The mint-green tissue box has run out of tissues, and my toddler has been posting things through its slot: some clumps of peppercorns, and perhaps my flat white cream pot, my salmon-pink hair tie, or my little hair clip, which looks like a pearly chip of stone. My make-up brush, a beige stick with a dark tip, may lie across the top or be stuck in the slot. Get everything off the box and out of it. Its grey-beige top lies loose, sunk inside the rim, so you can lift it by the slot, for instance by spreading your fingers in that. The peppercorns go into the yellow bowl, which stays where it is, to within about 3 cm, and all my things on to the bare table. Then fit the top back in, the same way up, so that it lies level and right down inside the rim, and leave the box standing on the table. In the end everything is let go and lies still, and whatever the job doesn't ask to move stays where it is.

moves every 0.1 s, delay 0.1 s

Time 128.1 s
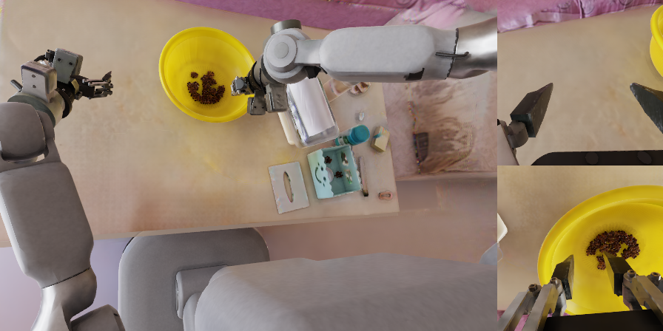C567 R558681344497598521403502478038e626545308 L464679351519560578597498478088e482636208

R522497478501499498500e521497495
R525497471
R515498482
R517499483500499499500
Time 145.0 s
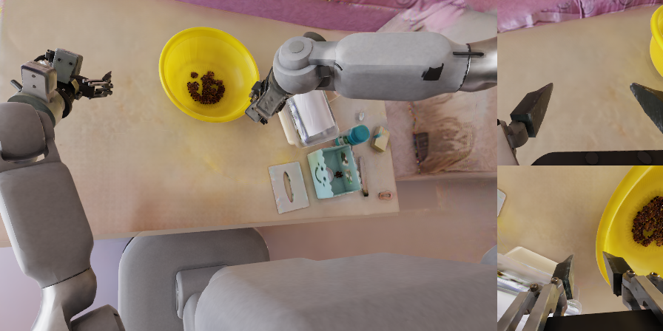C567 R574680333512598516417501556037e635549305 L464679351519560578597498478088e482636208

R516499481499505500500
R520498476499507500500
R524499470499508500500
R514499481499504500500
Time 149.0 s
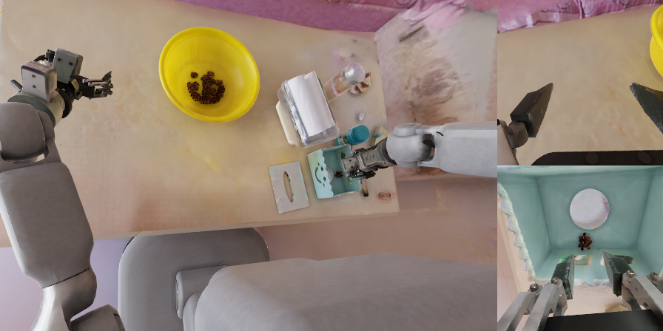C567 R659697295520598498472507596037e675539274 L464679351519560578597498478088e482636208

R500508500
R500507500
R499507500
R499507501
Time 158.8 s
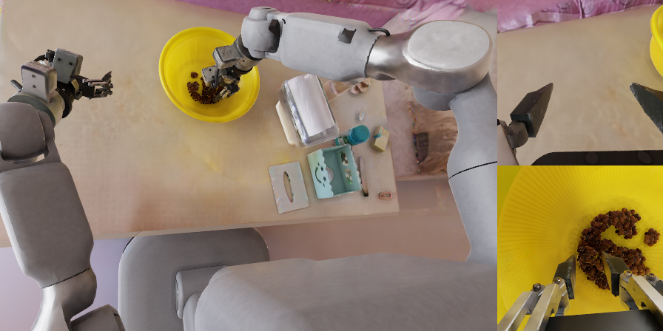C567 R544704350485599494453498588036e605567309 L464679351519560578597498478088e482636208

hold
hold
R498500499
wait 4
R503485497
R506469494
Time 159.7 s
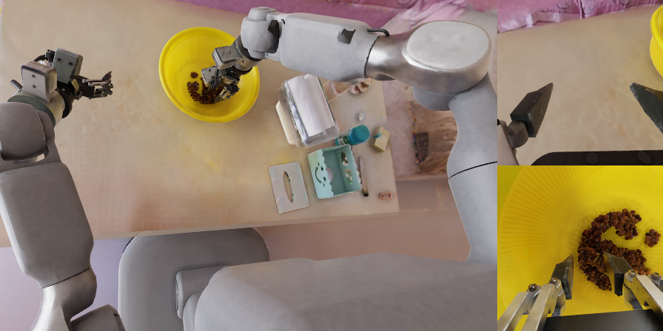C567 R544703349486599494453499588039e607565309 L464679351519560578597498478088e482636208

R513455492500499500500
R519450487
R523461482501498500505
R523474480501498500505
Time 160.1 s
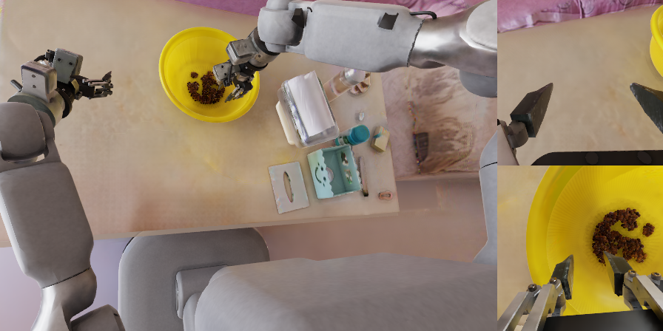C567 R550685343486599494452498587040e618552309 L464679351519560578597498478088e482636208

R525482477e534482494
R517489486e524491495
R516493485500499500507
R522495480501498500506
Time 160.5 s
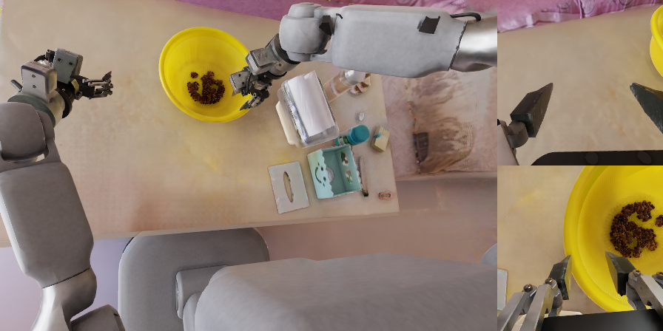C567 R558681336487599494450499587045e629545307 L464679351519560578597498478088e482636208

R530497476
R521498484
R520498484500499499506
R524498481501499499506
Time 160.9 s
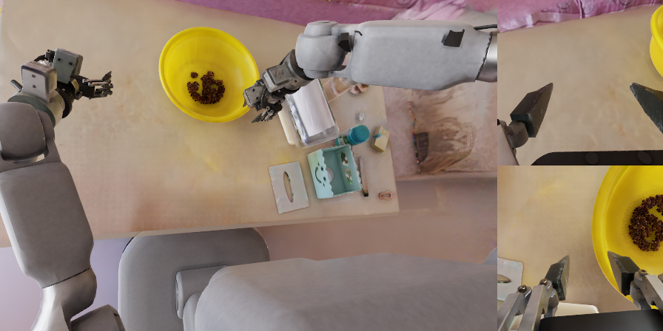C567 R566680329487599494449498586050e636542304 L464679351519560578597498478088e482636208

R530499475
R520499483499499500500
R519499483500499500505
R524499480501499499505
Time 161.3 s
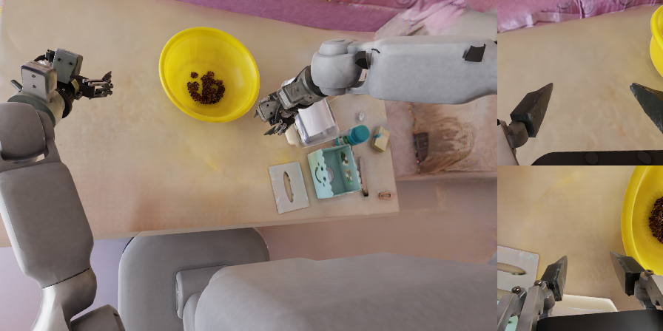C567 R574680321488599495448498585055e644540301 L464679351519560578597498478088e482636208

R530499474
R519499484
R520499485500499500506
R526499482500498500506
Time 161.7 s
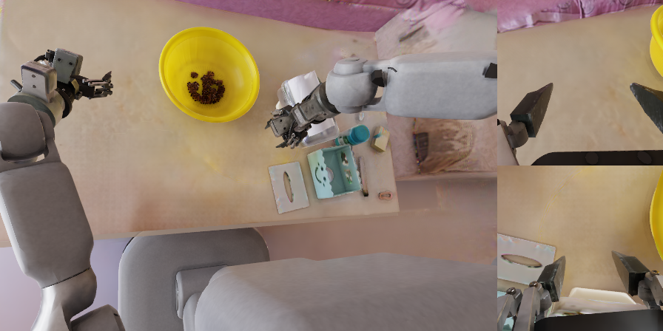C567 R583680313489599495446498584060e651537296 L464679351519560578597498478088e482636208

R531499476499499499505
R520499485
R521499487500500500506
R528500487501499500506
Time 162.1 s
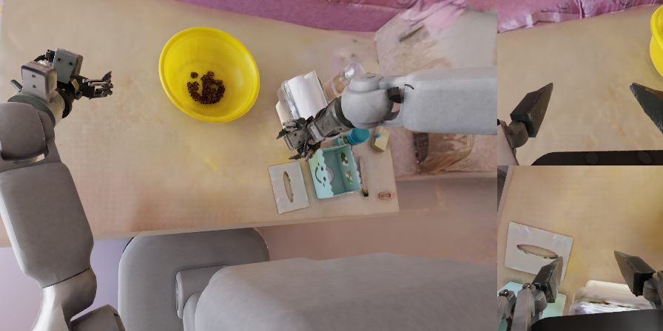C567 R593680306490599495444498583067e659535290 L464679351519560578597498478088e482636208

R534500482
R521499488
R522500491500500500500
R529500492
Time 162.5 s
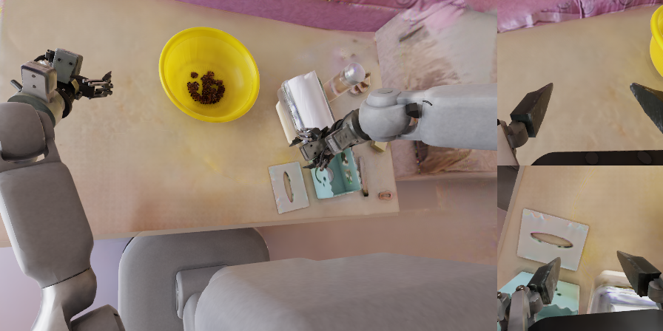C567 R602680301490599495444498583071e665533284 L464679351519560578597498478088e482636208

R537501489500500499500
R524500493
R523501495
R531501497500499500500
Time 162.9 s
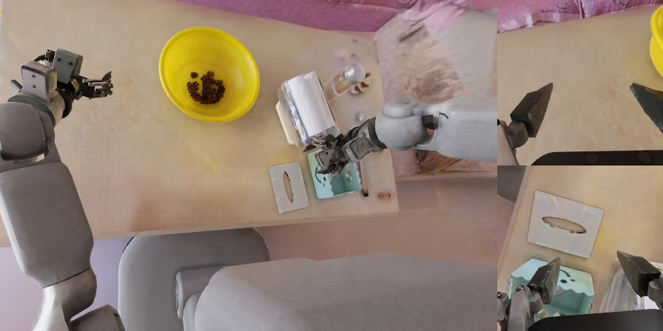C567 R614680297491599496442498582071e672532276 L464679351519560578597498478088e482636208

R539502496
R525501498
R525501500501501499500
R531501501
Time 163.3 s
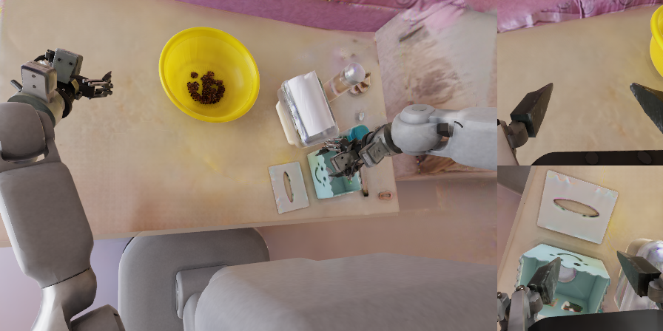C567 R626681296492600496441498581071e677531268 L464679351519560578597498478088e482636208

R538502500500500500500
R525502501
R525504502
R530506501500499499500
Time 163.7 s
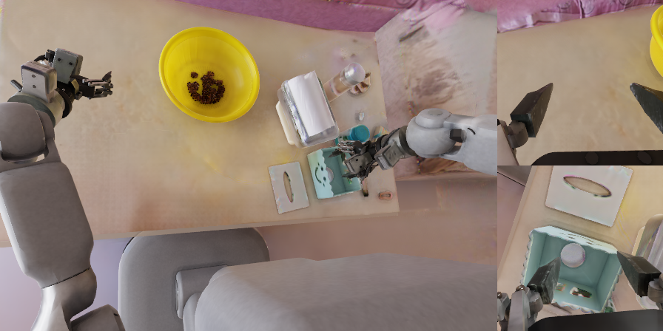C567 R637682296492600496440498580071e681531261 L464679351519560578597498478088e482636208

R538509501
R523505500
R511516499
R504526499
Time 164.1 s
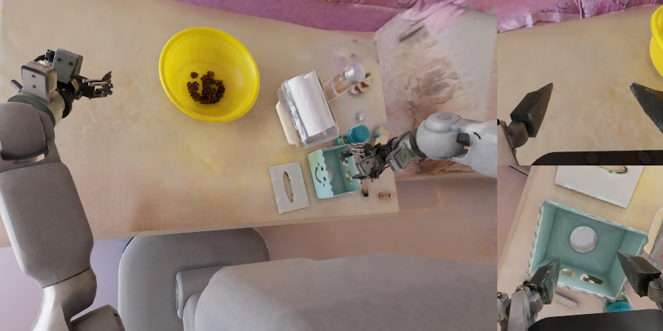C567 R647685296493600496440499580071e683532259 L464679351519560578597498478088e482636208

R506528496
R505523497
R503514498
R502511498
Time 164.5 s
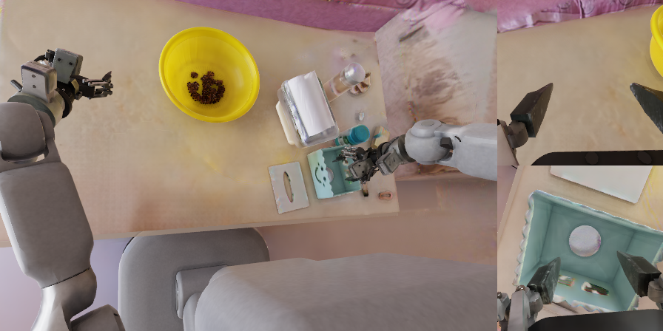C567 R648694295493600496440499580071e681537265 L464679351519560578597498478088e482636208

R500511499
R500511499
R499509499
R500508500
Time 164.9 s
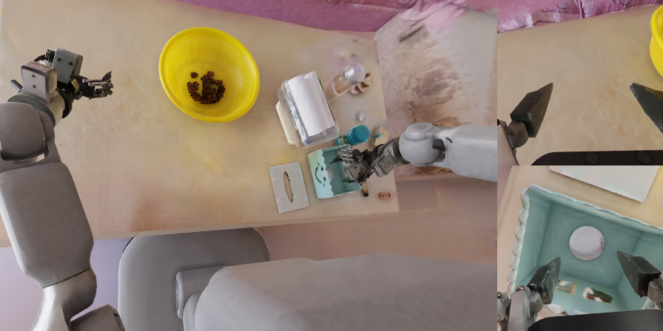C567 R648699295493600496440499580071e679539268 L464679351519560578597498478088e482636208

R500507500
R500507500
R499507500
R499504500
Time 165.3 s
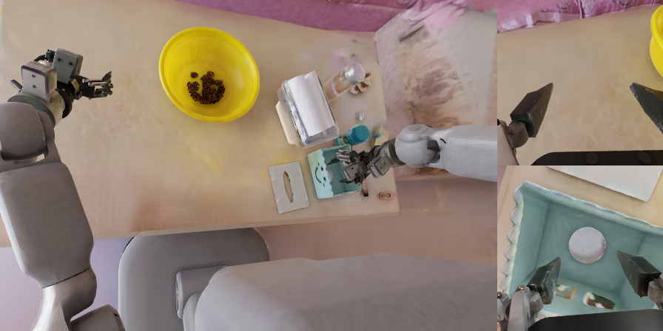C567 R648701295493600496440499580071e678541270 L464679351519560578597498478088e482636208

hold
hold
hold
R500509501501499500500
R499518500
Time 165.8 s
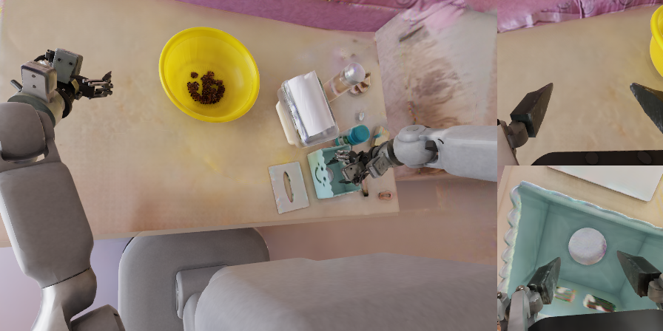C567 R648703295493600497440498580071e677543272 L464679351519560578597498478088e482636208

R500520497
R500517497
R500512499
R500509499
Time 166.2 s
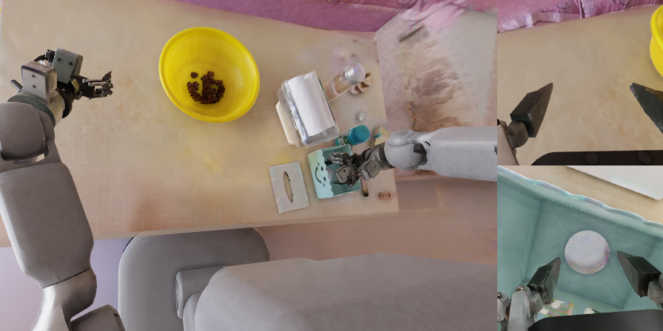C567 R648709294493600497439498580071e675546275 L464679351519560578597498478088e482636208

R500507500
R500506499
R500503500500500500460
R500501500500500500460
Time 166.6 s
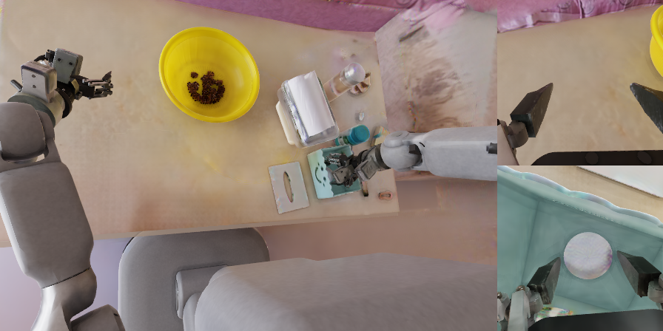C567 R648712294493600497439499580066e674548277 L464679351519560578597498478088e482636208

R500500500500500500460
R500500500500500500460
R500500500500500500460
R500500500500500500460
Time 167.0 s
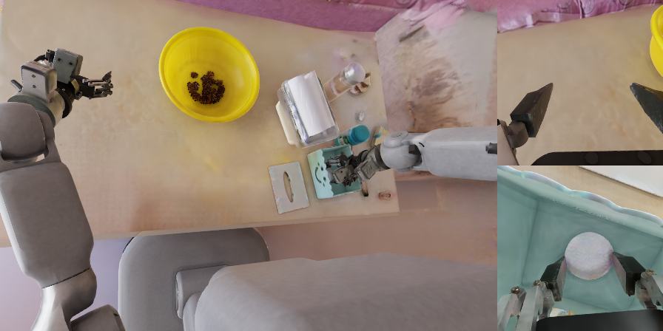C567 R648712294493600497439499580055e674548276 L464679351519560578597498478088e482636208

R501488501
R502477502
R502466503
R503459502
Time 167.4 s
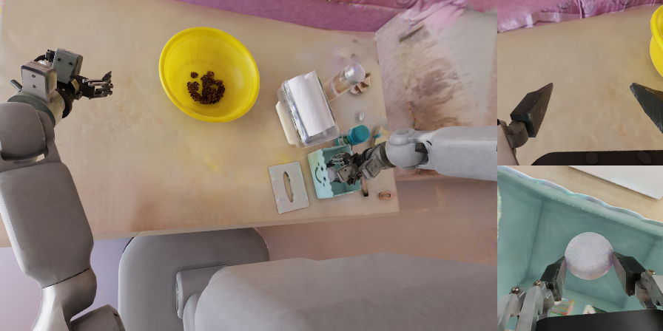C567 R649704295494600496439499579055e677543272 L464679351519560578597498478088e482636208

R502457504
R501457505
R500464505
R500471504
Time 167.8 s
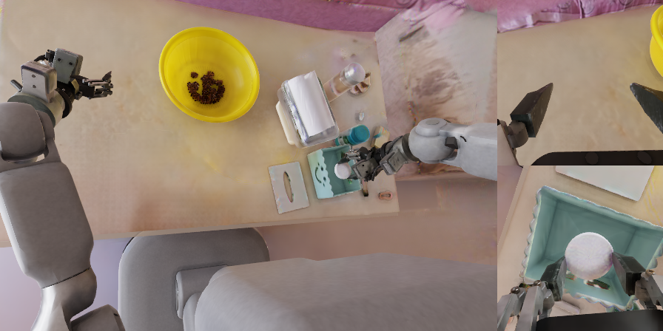C567 R650690295494600496439500579055e682535262 L464679351519560578597498478088e482636208

R500484502
R499495501
hold
R500500498
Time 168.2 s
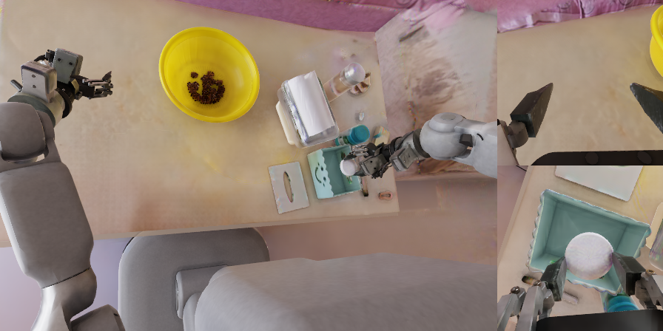C567 R650684296493600497439498580055e684532257 L464679351519560578597498478088e482636208

R500500498
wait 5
R485496497500496500490
R471493495500492500490
R462494495500490501490
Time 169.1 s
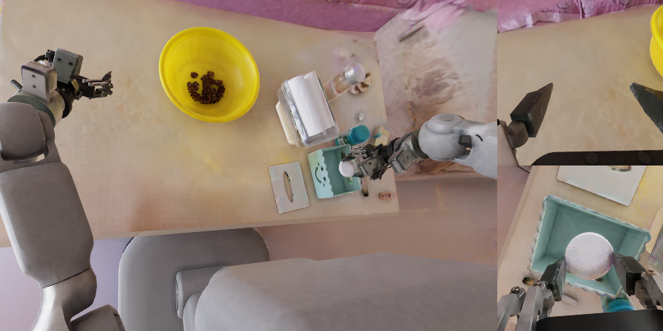C567 R647683295493600496437499578055e683531258 L464679351519560578597498478088e482636208

R463498494500489500490
R463500493500489500490
R462501493500489500490
R462502493500489500490
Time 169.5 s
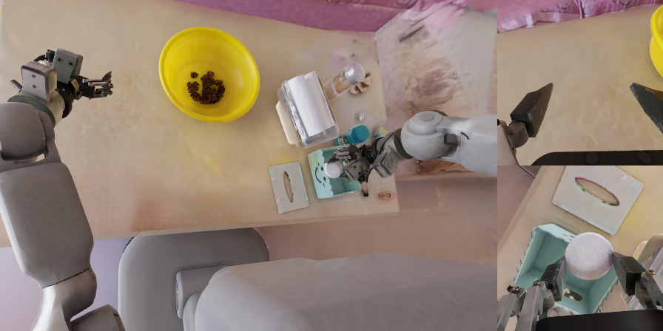C567 R632682294494600496426498568055e678530267 L464679351519560578597498478088e482636208

R462502493499489501490
R462502493499489501490
R462503494500489500490
R462503492500489500490
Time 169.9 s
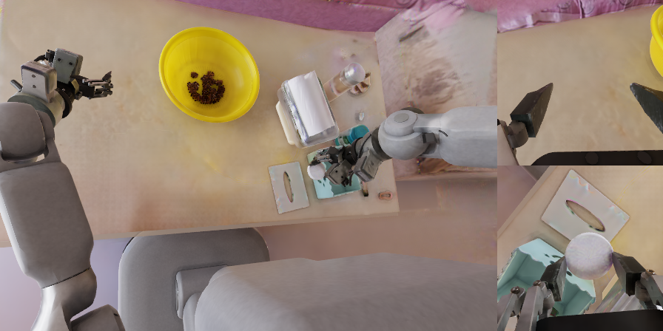C567 R617683292495600495417499556055e669531279 L464679351519560578597498478088e482636208

R462502492500489500490
R461502492500489501490
R462502492499489501490
R462504492499489500490
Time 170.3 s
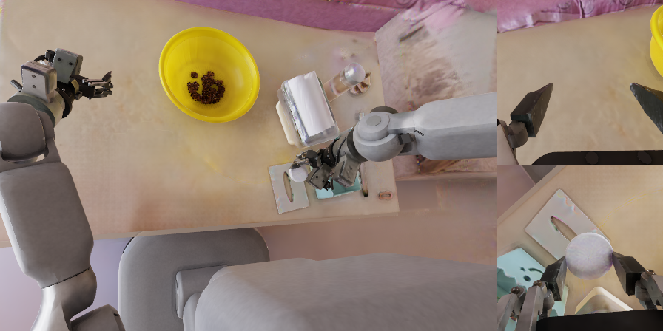C567 R602684290495600494410498543055e658533290 L464679351519560578597498478088e482636208

R462506494500488500490
R463506494500488500490
R465511494500489500490
R465516494500490501490
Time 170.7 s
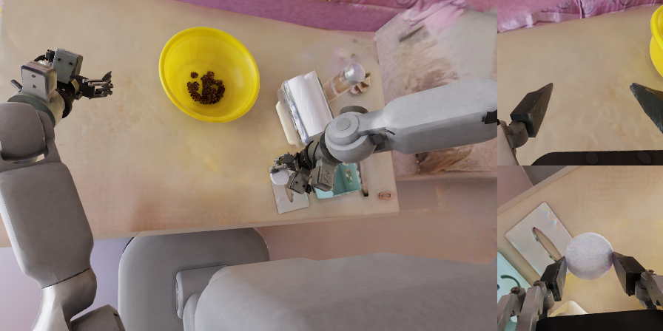C567 R588686287497600493404499527055e645537299 L464679351519560578597498478088e482636208

R472516495500492501490
R480523497500496500490
R485531498
R487534497
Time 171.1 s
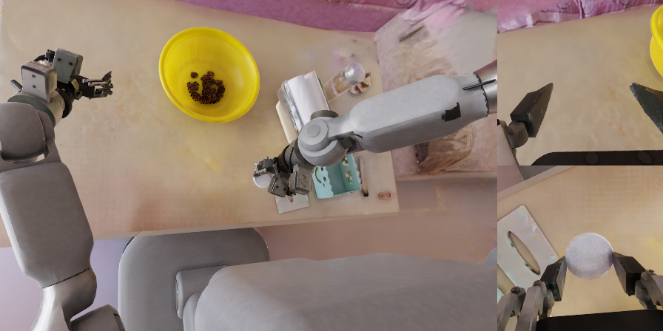C567 R578696286497600493402499519055e633546305 L464679351519560578597498478088e482636208

R490534497
R493535499
R496527499
R498518499
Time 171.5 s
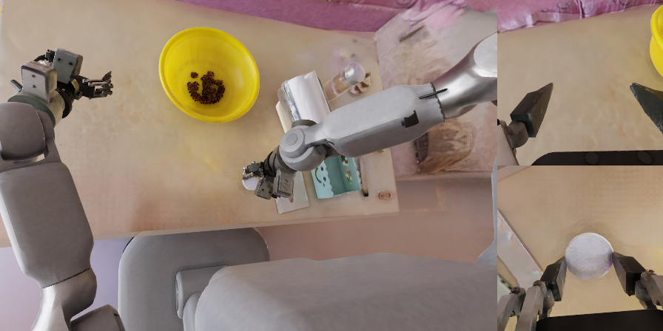C567 R575707286497600493402499519055e628556307 L464679351519560578597498478088e482636208

R499512499
R499511499
R499507499500500500519
R499503499500500500519e494500501
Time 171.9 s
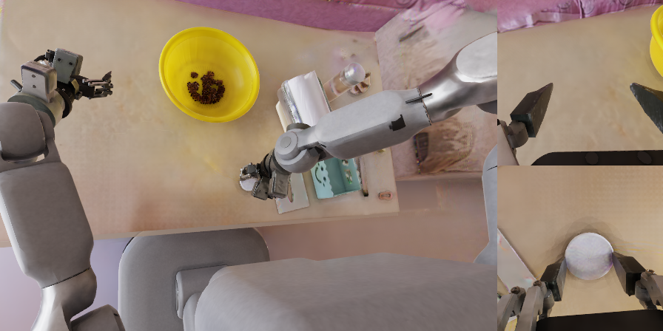C567 R575712286497600493402499519056e626559307 L464679351519560578597498478088e482636208

R499501499500500501516e495498501
R499500501501500500506
hold
hold
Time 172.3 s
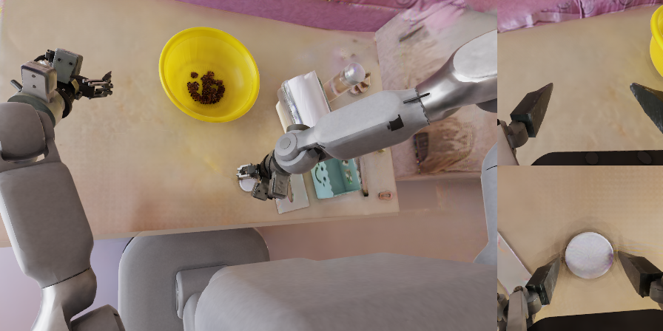C567 R575712286497600493402499519073e625559308 L464679351519560578597498478088e482636208

hold
hold
R499487500500497500500
R500473500501495500500
R514474501502492501489
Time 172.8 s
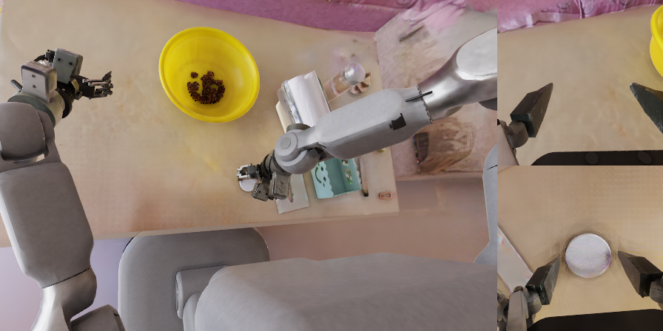C567 R574707285497600493401498515073e626556308 L464679351519560578597498478088e482636208

R530482501502489500489
R532489499502492499492
R531494500502493499480
R537498499502491499482
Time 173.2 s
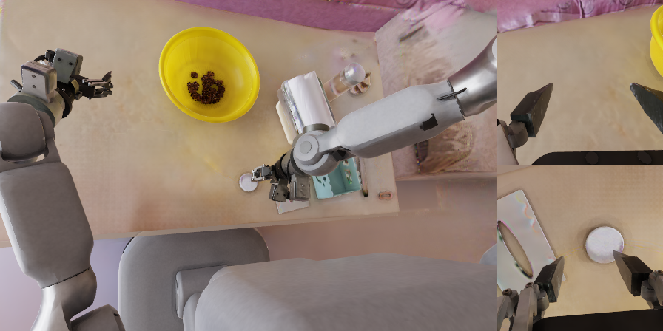C567 R583702285497600496400497503060e629547307 L464679351519560578597498478088e482636208

R538500499501492499488
R536501498501493499477
R532501500502493499479
R528500498501495499486
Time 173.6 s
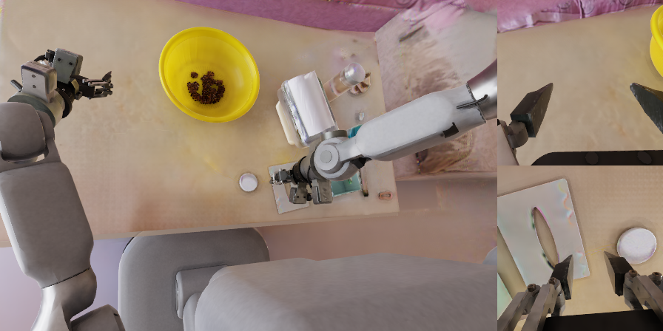C567 R596702285498600499401497490034e633543305 L464679351519560578597498478088e482636208

R522500499501496500500
R516500500
R514500499500498499488
R512500500500498499488
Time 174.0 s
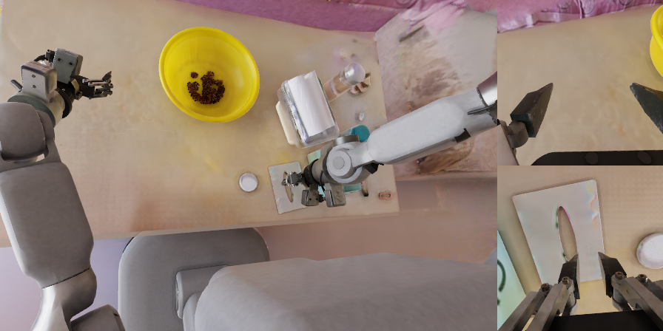C567 R603702285498600500401498484024e636541304 L464679351519560578597498478088e482636208

R512501499500498499492
R510501500501498500500
R510500500
R510500500500499500500
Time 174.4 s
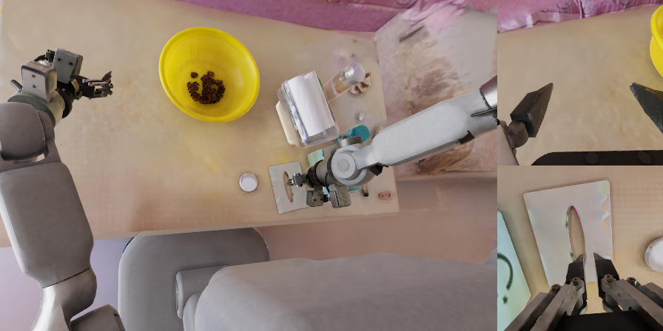C567 R606702284498600500402498481014e636541304 L464679351519560578597498478088e482636208

R510500500500498500500
R508500500
R505500500
R502500500
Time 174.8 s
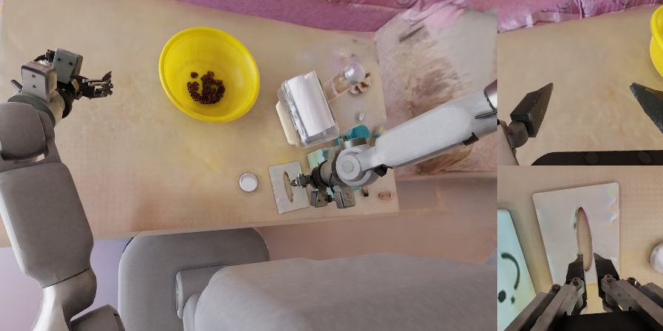C567 R609702284498600500402498479014e637540304 L464679351519560578597498478088e482636208

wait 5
R501503500
R501506499
R501507498
R501507497
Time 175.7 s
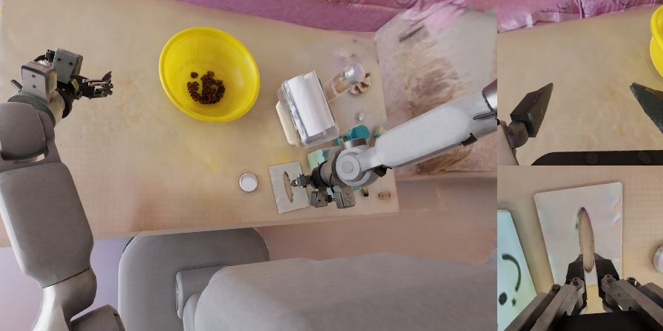C567 R610704284498600500402498479014e637541304 L464679351519560578597498478088e482636208

R500507498
R500506498501500499500
R499507499
R498507498
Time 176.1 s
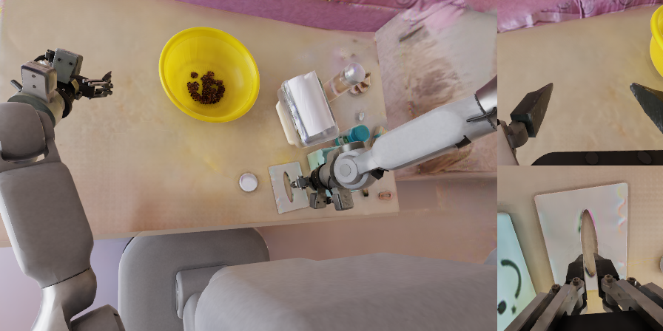C567 R610706283499600501402499479014e637544304 L464679351519560578597498478088e482636208

R499507499
R498507500
R497507500
R497507501
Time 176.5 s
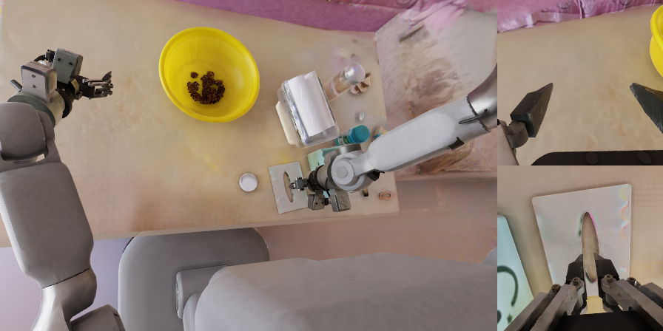C567 R611709283499600501402499479014e636546304 L464679351519560578597498478088e482636208

R498507500
R498508500
R497507500
R497505501
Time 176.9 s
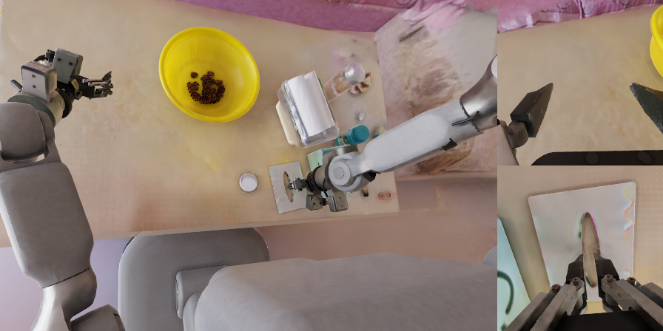C567 R611711283499600501402499479014e636549305 L464679351519560578597498478088e482636208

R497504501
R498503500
R497503500
R497503500
